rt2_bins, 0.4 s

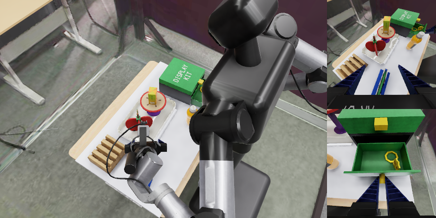R 129 -275 45, 70 4 -71, 6 -100 0, 18. L 256 221 212, 44 -63 -64, -82 -57 0, 103. Camera -57 585 1182, 29 -47 -84, -85 -53 0

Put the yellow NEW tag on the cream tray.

0 126 128 138 128 128 128 182 128 128 128 128 128 128 0
